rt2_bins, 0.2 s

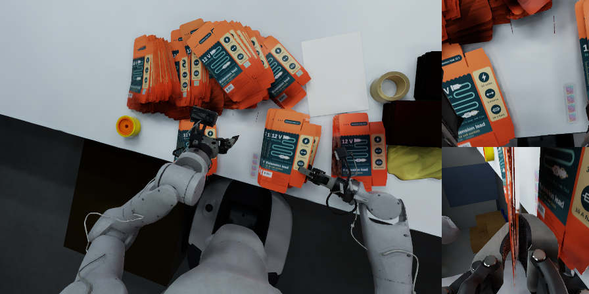R 321 -131 100, 16 94 -31, -4 -31 -95, 5. L 384 170 212, 59 -7 -81, -5 -100 6, 120. Camera 378 41 859, -7 17 -98, 24 -96 -18

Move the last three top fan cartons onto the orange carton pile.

0 128 118 121 126 128 122 255 133 115 123 123 132 127 1
